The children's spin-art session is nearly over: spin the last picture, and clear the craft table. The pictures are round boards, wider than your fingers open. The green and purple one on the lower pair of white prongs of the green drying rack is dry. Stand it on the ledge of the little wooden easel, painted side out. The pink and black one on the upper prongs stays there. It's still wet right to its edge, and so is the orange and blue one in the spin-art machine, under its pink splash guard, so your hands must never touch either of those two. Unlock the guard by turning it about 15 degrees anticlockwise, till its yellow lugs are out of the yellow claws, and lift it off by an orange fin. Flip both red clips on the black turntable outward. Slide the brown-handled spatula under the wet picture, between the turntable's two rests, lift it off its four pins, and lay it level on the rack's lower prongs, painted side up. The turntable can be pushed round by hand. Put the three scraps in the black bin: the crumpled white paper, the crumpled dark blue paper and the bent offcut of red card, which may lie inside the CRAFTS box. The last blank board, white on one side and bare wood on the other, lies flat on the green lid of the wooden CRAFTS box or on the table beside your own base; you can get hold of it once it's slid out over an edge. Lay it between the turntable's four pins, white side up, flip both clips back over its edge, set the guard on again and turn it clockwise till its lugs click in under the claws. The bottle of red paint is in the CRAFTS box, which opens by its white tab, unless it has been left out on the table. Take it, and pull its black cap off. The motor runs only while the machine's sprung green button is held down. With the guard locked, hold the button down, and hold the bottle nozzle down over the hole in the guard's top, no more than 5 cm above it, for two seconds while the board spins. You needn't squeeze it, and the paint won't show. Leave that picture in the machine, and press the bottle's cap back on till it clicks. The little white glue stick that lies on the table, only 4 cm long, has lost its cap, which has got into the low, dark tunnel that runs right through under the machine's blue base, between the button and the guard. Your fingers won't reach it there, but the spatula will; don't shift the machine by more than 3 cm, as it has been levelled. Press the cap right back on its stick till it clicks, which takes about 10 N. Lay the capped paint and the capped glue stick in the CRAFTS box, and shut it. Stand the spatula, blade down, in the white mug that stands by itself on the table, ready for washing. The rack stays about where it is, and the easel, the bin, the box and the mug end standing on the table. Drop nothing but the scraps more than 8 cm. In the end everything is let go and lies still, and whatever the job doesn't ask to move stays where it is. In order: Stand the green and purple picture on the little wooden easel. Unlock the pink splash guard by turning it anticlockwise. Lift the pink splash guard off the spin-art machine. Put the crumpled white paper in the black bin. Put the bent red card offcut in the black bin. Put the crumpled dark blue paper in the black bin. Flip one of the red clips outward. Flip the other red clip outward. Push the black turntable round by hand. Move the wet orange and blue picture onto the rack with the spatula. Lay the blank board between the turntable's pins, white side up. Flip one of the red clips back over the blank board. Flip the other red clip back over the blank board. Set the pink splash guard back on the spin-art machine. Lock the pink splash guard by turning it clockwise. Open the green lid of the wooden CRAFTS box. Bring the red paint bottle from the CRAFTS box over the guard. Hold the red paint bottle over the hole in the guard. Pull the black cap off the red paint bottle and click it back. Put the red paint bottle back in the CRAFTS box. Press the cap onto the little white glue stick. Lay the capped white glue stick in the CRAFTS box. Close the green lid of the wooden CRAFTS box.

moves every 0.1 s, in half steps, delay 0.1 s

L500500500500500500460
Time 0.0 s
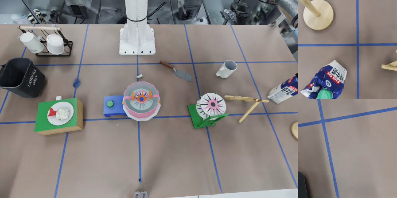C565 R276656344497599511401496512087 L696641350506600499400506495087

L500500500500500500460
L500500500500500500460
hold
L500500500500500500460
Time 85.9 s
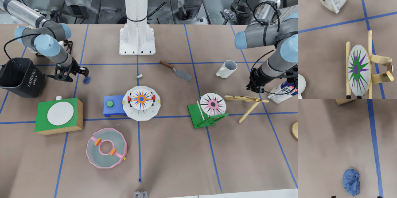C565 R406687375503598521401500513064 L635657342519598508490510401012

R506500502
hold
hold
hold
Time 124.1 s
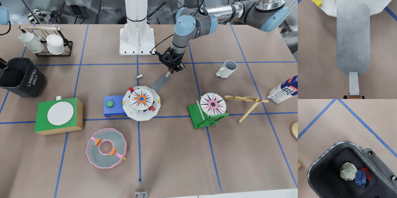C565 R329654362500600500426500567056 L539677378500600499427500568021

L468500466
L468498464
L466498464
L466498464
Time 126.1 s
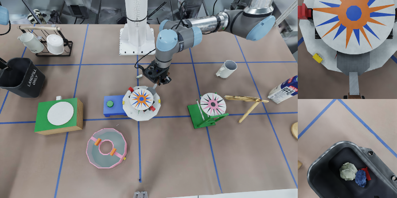C565 R329654362500600500426500567056 L520677357500600499427501568021

L473500471
L481494479
L489490487
L492484494
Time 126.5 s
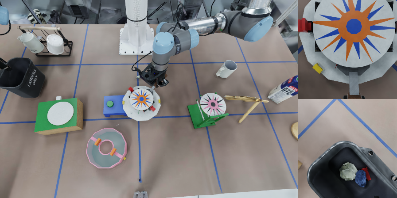C565 R329654362500600500426500567056 L516676353500600499427500568021

L496482498
L498476498
L498468500
L498462500
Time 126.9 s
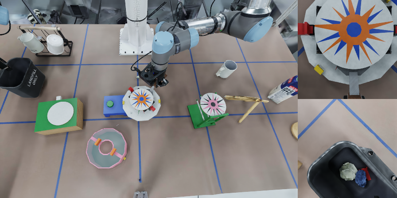C565 R329654362500600500426500567056 L516675353500600499427501568021

L498456500
L498454500
L498452500
L498462500
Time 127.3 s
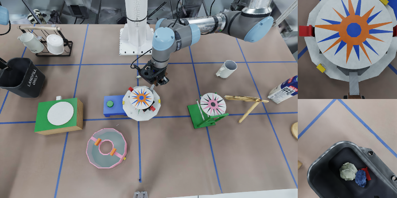C565 R329654362500600500426500567056 L516670353500600499427501568021

L498474500
L498484500
L498490500
L498494500
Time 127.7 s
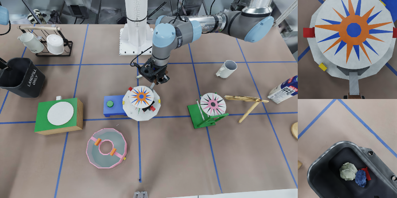C565 R329654362500600500426500567056 L516667353500600499427501568021

L500496500
hold
hold
hold
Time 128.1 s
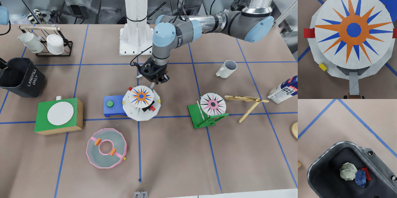C565 R329654362500600500426500567056 L516666353500600499427500568021

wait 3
L518500507498490502490
L553498525498468502490
L586492542498448502490
L596490547500442500490
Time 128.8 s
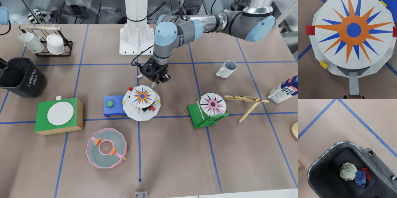C565 R329654362500600500426500567056 L518666354499600499424500564021

L576490538500454500490
L551494524500470500490
L529496513500484500490
L514498507500492500490
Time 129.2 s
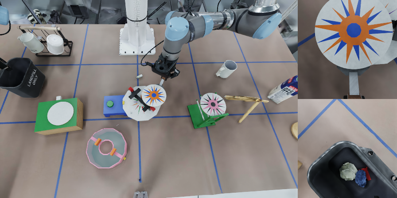C565 R329654362500600500426500567056 L528665359500600499412500548021

L506500502
L502500502
hold
hold
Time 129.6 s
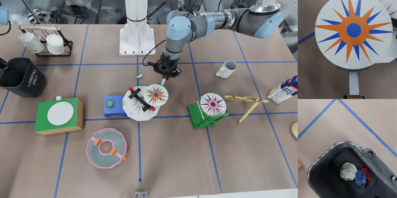C565 R329654362500600500426500567056 L529665359499600498411500546021

hold
L510504504500496500490
L539514518500484500490
L582528538500468500490
L629538562500448500490
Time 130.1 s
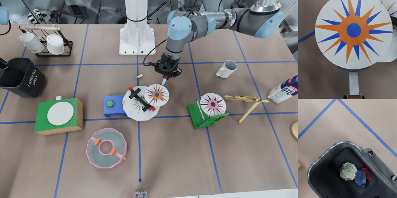C565 R329654362500600500426500567056 L531665360500600499410500543021

L668540588500432500490
L693534605500420500490
L701520616500414500490
L691506617500416500490
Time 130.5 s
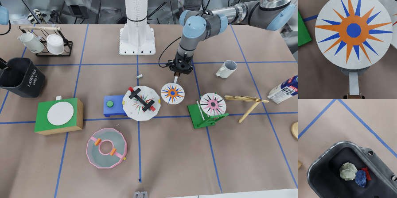C565 R329654362500600500426500567056 L549670369500600499402500519021

L665494606500424500490
L624488584500442500490
L581490556500462500490
L546492532500478500490
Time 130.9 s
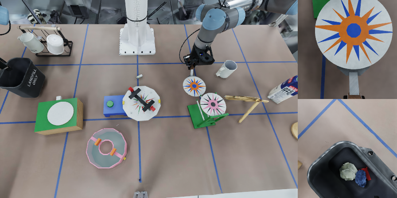C565 R329654362500600500426500567056 L570670381501600499401501487021

L523496517500490500490
L510498508
L504500504
hold
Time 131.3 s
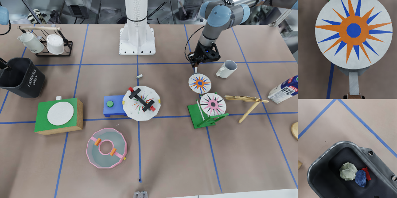C565 R329654362500600500426500567056 L574669384501600499402501480021

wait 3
L506504464
L519504397
L527502361
L526500375
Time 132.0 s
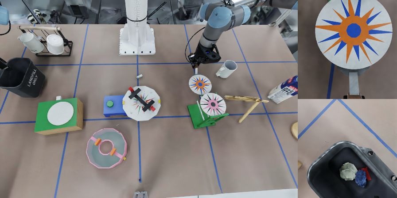C565 R329654362500600500426500567056 L575670379501600499402500481021

L520498409
L513498447
L507498472
L505500486
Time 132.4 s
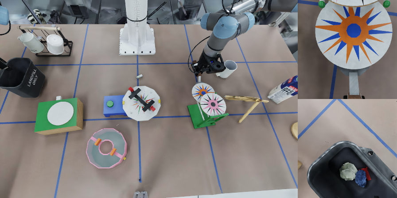C565 R329654362500600500426500567056 L577670368501600499402500481021

L502500494
hold
hold
L500500504
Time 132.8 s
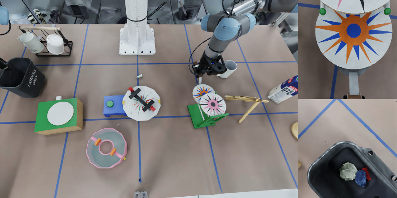C565 R329654362500600500426500567056 L578670367501600499402501480021

L498500504
L498500504
L498500504
L498500504
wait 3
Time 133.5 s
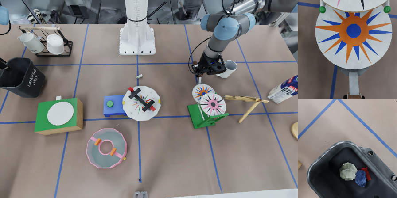C565 R329654362500600500426500567056 L577670367501600499402501480021

hold
L508502462
L519502395
L527500359
L524498375
L518498409
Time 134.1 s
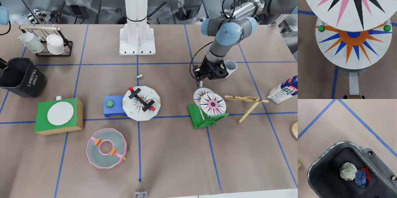C565 R329654362500600500426500567056 L579670359501600499402501481021

L513498447
L507498472
L505498486
L502498492
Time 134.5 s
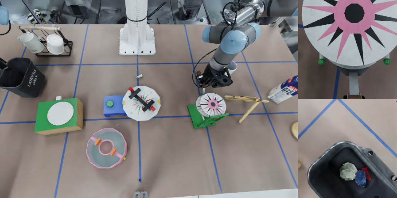C565 R329654362500600500426500567056 L581670350501600499402501481021

L502500496
hold
hold
hold
